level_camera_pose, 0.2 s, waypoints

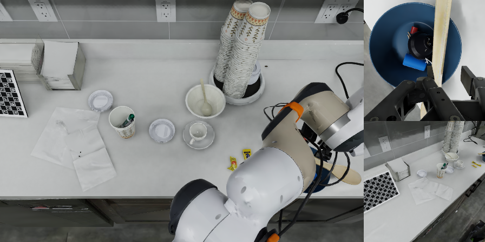R 451 923 373, 0 100 1, 44 0 90, 40. Camera 1075, 1 89 46, 100 -1 0
R613731343500600501544500590040

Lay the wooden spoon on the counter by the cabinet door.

R614731343500600500544500590040
